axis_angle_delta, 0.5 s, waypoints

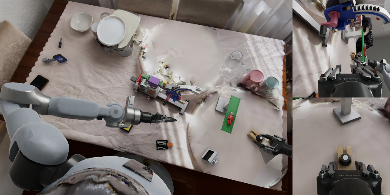R 490 -462 19, 23 57 -79, 92 -38 0, 53. L 350 -29 113, 43 -82 -38, 9 -38 92, 26. Camera 100 -12 1011, 31 16 -94, 46 -89 0

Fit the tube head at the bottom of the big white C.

right position: 0.2 0.4 -0.4; rotation: 0.45 -0.63 0.63 0.2; gripper: 1.3
left position: 0.0 0.0 0.0; rotation: 0.51 0.81 -0.29 0.1; gripper: 2.7
